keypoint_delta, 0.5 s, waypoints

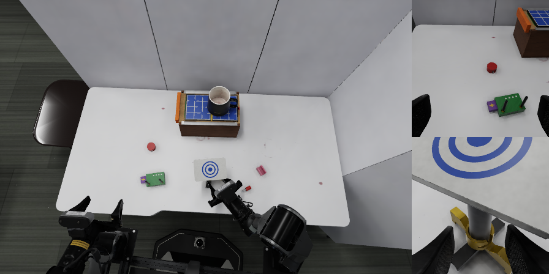R 38 920 186, -51 42 75, 83 0 56, 46. L -311 737 82, 10 49 86, 99 -5 -9, 100. Camera 996, 0 93 38, 100 0 0

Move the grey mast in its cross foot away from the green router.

R476522534497499498504498504
